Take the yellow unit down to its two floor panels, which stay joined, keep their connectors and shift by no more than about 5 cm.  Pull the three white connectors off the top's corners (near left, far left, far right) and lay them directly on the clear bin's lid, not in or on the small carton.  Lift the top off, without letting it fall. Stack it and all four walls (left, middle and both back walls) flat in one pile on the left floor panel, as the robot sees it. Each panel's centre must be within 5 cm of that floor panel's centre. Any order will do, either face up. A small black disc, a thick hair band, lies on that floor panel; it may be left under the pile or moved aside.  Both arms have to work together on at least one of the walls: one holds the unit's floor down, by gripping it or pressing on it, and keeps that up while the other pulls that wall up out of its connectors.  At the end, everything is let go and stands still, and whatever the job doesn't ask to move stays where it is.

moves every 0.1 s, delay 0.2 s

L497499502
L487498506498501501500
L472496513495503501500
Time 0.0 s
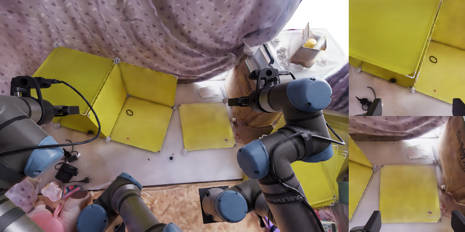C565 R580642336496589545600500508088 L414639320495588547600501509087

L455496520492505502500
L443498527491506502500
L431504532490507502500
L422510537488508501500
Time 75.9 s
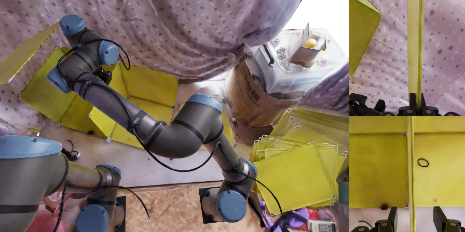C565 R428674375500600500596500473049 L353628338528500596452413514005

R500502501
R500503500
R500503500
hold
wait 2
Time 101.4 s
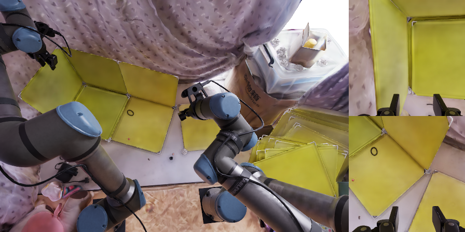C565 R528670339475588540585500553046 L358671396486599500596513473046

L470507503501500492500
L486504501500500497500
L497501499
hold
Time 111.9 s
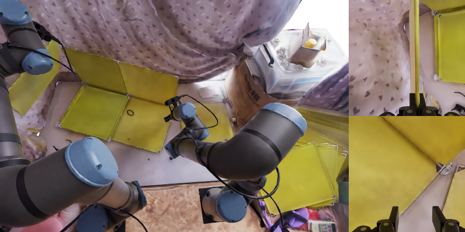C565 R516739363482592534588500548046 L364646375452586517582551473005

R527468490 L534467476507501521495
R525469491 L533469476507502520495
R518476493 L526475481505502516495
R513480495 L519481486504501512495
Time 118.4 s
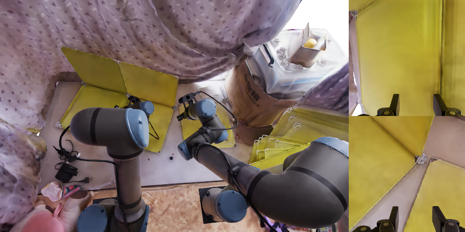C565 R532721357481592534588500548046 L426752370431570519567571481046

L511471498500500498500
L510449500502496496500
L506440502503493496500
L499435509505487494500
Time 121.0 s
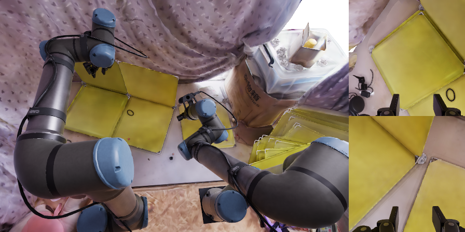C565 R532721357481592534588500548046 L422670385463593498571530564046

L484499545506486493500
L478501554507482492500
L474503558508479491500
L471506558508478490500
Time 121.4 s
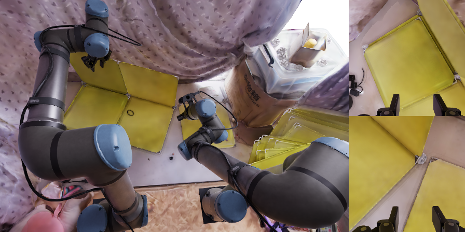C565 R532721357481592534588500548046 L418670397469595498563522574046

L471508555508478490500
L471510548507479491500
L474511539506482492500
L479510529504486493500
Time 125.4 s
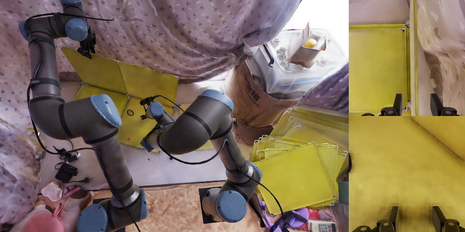C565 R478766378482592534588500548046 L401684427488599503527500596039

R500501500 L499506500500500500488
L499505500500500500471
R500502500 L500502500500500500483
R500502500 L500500500500500500473
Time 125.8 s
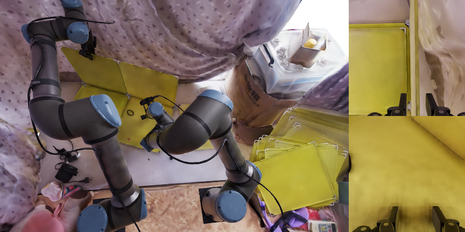C565 R478767378481592535588500548046 L400687427488599503527500596027

R501502500 L500500500500500500488
R501502499 L500500500500500500490
R501502499 L500499500500500500495
R501502499 L500498500500500500495
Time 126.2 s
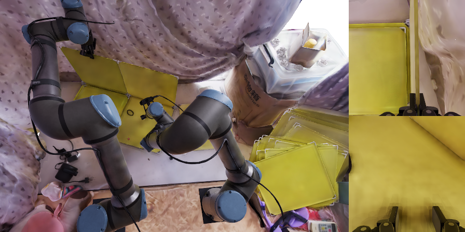C565 R478767378481592535588500548046 L400687427488599503527500596005

R501502499 L500498500500500500495
R501502499 L500496500
R501502499 L500495501
R501502499 L500493501
R501502499 L500493501
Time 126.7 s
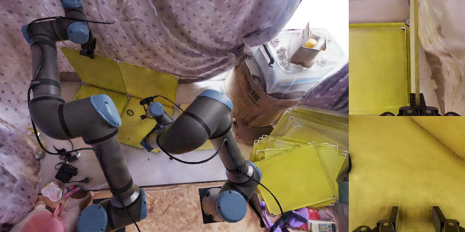C565 R478767378481592535588500548046 L401686427488599503527500596005

R501503499 L500491500
R501502499 L500488500
R501502499 L500490501
R502502499 L500491501
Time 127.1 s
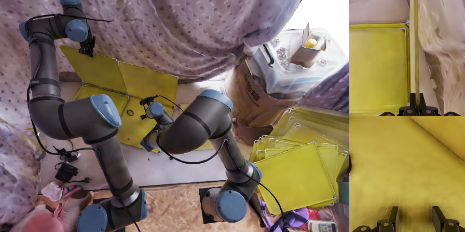C565 R477767378481592535588500548046 L401683427488599504527500596005

R502502499 L500491501
R502502499 L500486501
R501502499 L500487500
R522489491 L496479486499502501495
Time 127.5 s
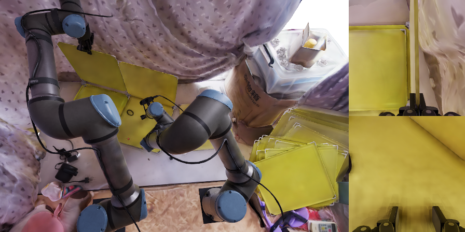C565 R477767378481592535588500548046 L400678427488599504527500596005

R542476484 L493471472498505503495
R541474485 L492474471497506504495
R523482493 L496483482497506504495
R512490496 L497493490497506503495
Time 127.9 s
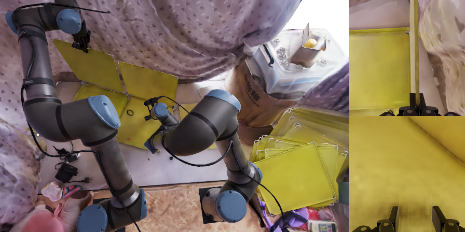C565 R486762374482592534588499548046 L399670422486599503531502595005

R513489496 L499492490498506503495
R513489496 L499492489498506503495
R513489496 L499492490498506503495
R510492497 L499494493498505503495
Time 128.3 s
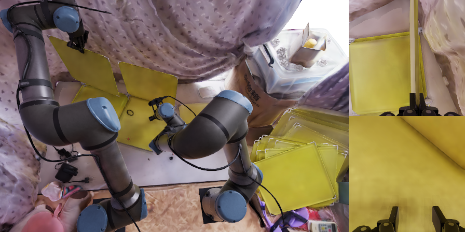C565 R492758372482592534588499548046 L398666417482598501537506593005

R516488495 L498490486496509505495
R524483492 L496484478494514508495
R531477490 L495478471493519510495
R530477490 L495478472493519510495
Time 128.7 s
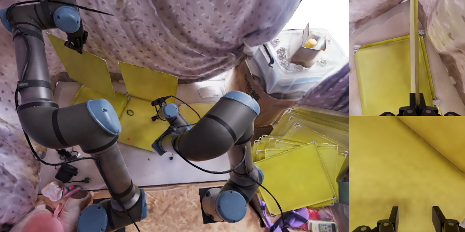C565 R497755370482592534588499548046 L397662413477597499545512588005

R528477490 L495478473493519510495
R527477490 L494478473493519510495
R526477491 L495478473493519510495
R526477491 L495478472493519510495
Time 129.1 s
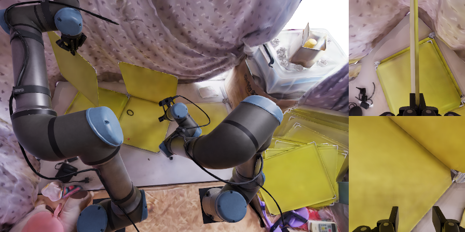C565 R508747366482592534588500548046 L395654402464593498563526574005

R524478492 L495478473493519511495
R523477492 L494478472493519511495
R522478493 L495478473492519510495
R522477492 L495478472492519510495
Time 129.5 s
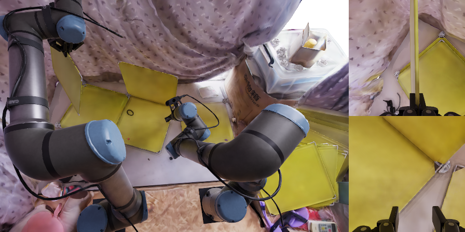C565 R517739363482592534588500548046 L392646392452588500574541554005

R520478493 L495478473493519510495
R519477493 L495479473493519511495
R518478494 L495478473493519510495
R518478494 L495478473493519510495
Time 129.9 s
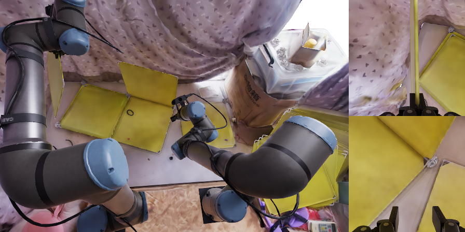C565 R524731360482592534588500548046 L390638382442581505578554531005

R516479494 L495479474493518510495
R514479494 L495480475493517510495
R510483496 L496484480494514508495
R508487497 L497488485496510505495
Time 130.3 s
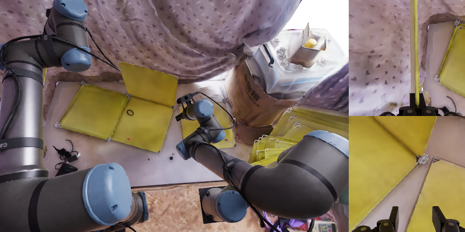C565 R530723358482592534588500548046 L389631372434574513575566507005

R504493499 L498495493498505503495
R502496500 L499498497
hold
hold
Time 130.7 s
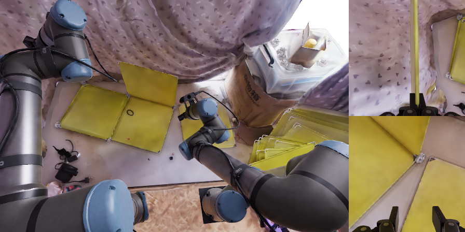C565 R533720357482592534588500548046 L388627367431570517571571496005

hold
L500503501
L502513505500501502495
L505527509501502504495
L509542511501503506495
L511551509501504507495
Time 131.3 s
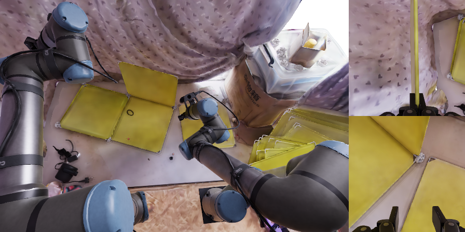C565 R533719357482592534588500548046 L388629368430569518569572495005

L514556505501504508495
L517557500501504508495
L518556494501504508495
L518551489501504508495
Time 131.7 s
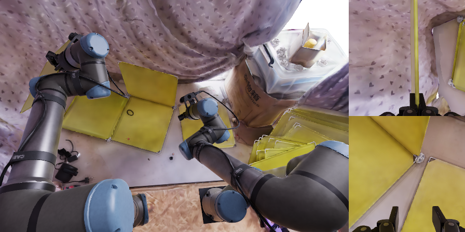C565 R533719357481592534588500548046 L392647371425562523562578494005

L516543486501503507495
L513532487501502505495
L508521491500501503495
L503510496
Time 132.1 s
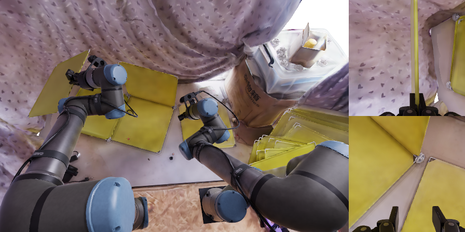C565 R533719357481592534588500548046 L398664367420554527554584493005

L501504499
hold
hold
hold
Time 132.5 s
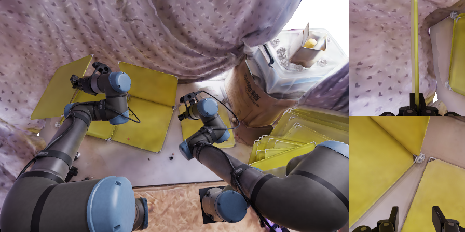C565 R533719357481592534588500548046 L400667365419552528552585492005

hold
L501504502
L502511505500501501495
L505523510500502503495
L509536513500503504495
L513546514501503505495
L516554512501503506495
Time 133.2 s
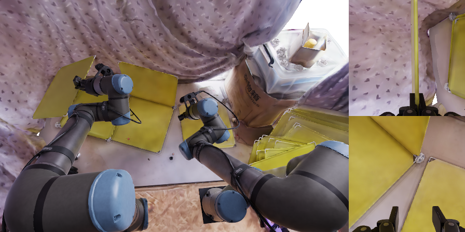C565 R533719357481592534588500548046 L401673367419551529551586492005

L518559507501503507495
L520562501500503507495
L521561495500503507495
L520558489500502507495
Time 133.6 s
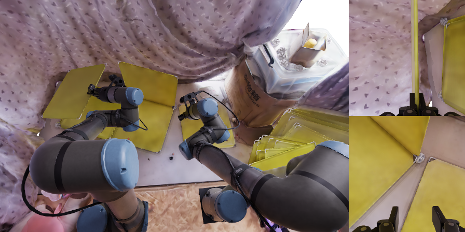C565 R533719357481592534588500548046 L407692371416544533543590491005

L519553484501502507495
L516546481501502506495
L514538481501502505495
L510528484500501503495
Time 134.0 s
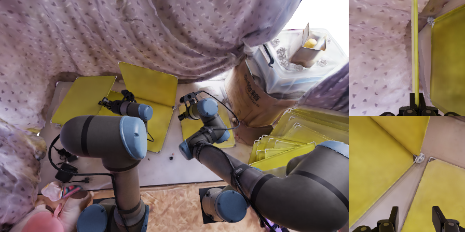C565 R533719357481592534588500548046 L414712367414536536535593491005

L506518489
L502508495
L500502499
hold
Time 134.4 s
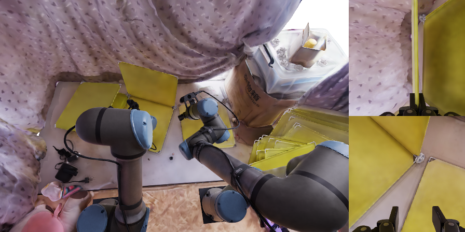C565 R533719357481592534588500548046 L417722362413533537532594491005

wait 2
L500505503501501501495
L501511506501501502495
L501515508501500503495
L501512507
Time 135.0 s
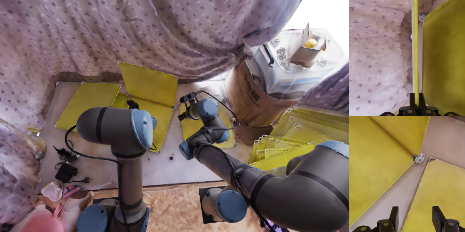C565 R533719357481592534588500548046 L417723362413532538531595492005

L501512507500500502495
L501512507500500502495
L501515508501500503495
L501514507501500503495
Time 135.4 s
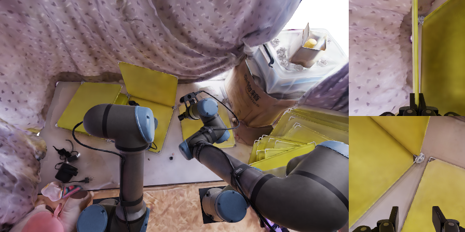C565 R533719357481592534588500548046 L418728365412529538528596492005

L500510505
L501510504500500500514
L501512504
L501516506
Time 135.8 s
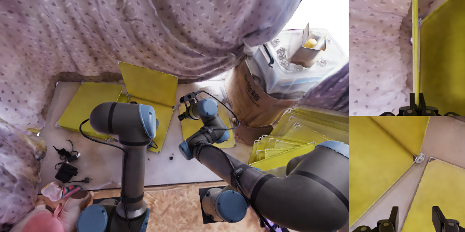C565 R533719357481592534588500548046 L418732367411526538525596493005

L501515506499500499492
L502516503498500495504
L502517501498500491500
L502513499498500491512
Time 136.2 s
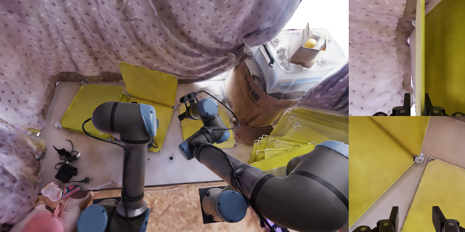C565 R533719357481592534588500548046 L418737369412528538527596492013

L501512500498500492515
L502513499497500491513
L501512499498500492514
L502512499498500490513
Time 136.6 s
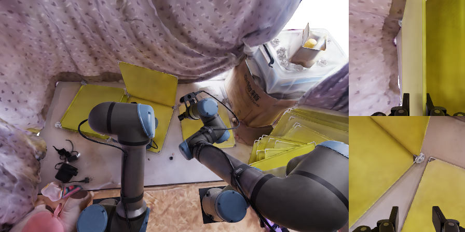C565 R533719357481592534588500548046 L419743368415538537537592489026

L503514499498500489511
L502510500498500491510
L504506499498500492500
L505504499497500490500
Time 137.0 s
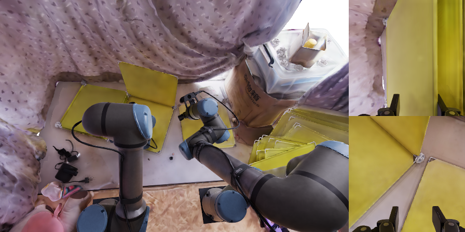C565 R533719357481592534588500548046 L420748368421550535548587486046

L507504498497500487500
L507505499497500487500
L509504498497500488500
L510504497497500488500
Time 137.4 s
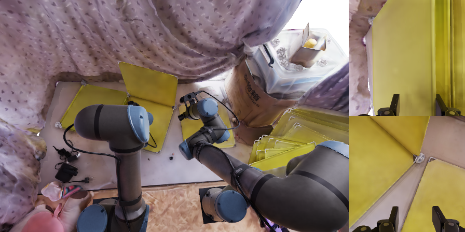C565 R533719357481592534588500548046 L422750367428561533559579483046

L514497496498500490500
L517491495498500491500
L515470497499499495500
L511454498500498497500
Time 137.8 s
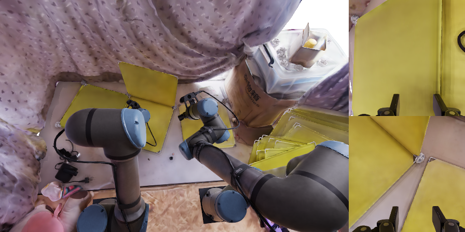C565 R533719357481592534588500548046 L426750366437571531569569480046

L510441503502493496500
L511440506503487493500
L512443510504482491500
L512447510504481491500
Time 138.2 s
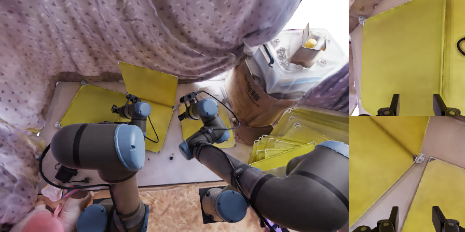C565 R533719357481592534588500548046 L431735366440575528574565484046

L512450511504481490500
L512450510504480490500
L512450510504480490500
L512450510504480490500
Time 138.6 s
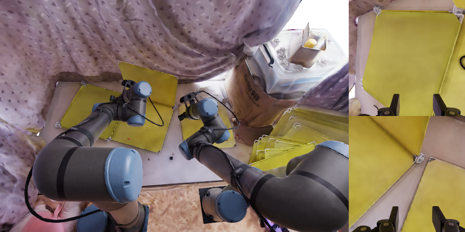C565 R533719357481592534588500548046 L435716369444581517583556506046

L512450511504480490500
L511450511504480490500
L511449511504480490500
L511449510505480489500
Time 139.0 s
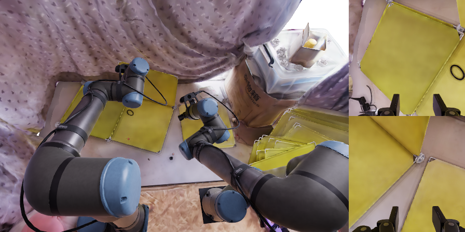C565 R533719357481592534588500548046 L440698373451587507584545530046

L511451510504480490500
L511454509504481490500
L509464508503486493500
L506474506502489494500
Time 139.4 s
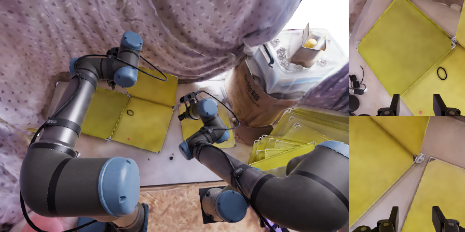C565 R533719357481592534588500548046 L444680376462593501579532552046

L503488503501495497500
L501495502
hold
hold
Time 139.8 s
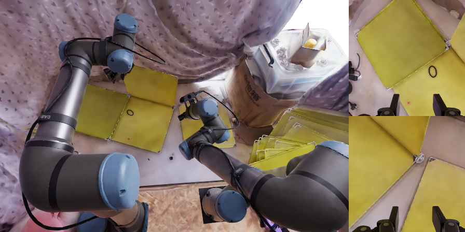C565 R533719357481592534588500548046 L446671378468595499574526562046

hold
L503499503501498499500
L513501513503493497500
L527503526505485493500
L540507537506479489500
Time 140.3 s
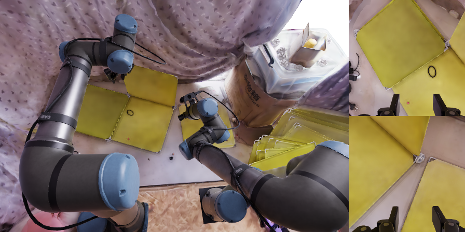C565 R533719357481592534588500548046 L446671379469595499573524564046

L549508542506474486500
L553509544505472485500
L554508542504472485500
L550508537502475487500
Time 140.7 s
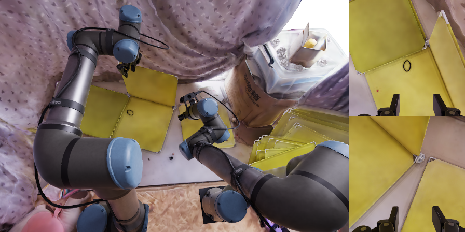C565 R533719357481592534588500548046 L461673392483598500555510583046

L541507528501480490500
L527505517500487493500
L512503507500494497500
L504502502
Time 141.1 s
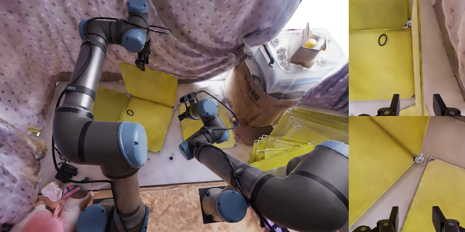C565 R533719357481592534588500548046 L478675405498600500529501596046

hold
hold
hold
hold
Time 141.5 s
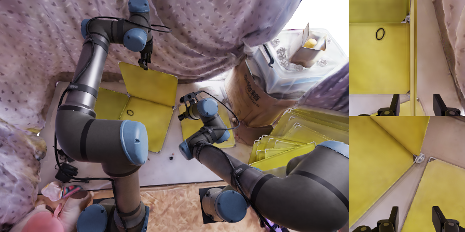C565 R533719357481592534588500548046 L480676406500600500526500596046

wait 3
R495502503
R483507511
R466516522
R449527530
R436539534
R427551534
R423561530
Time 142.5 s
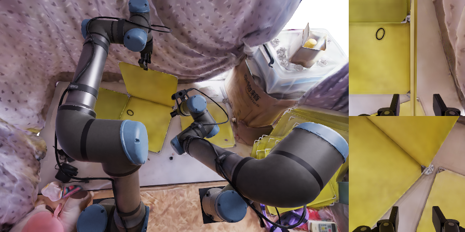C565 R520726365481592535588500548046 L480676406500600500526500596046

R425567523
R431568516
R442564509
R455554504
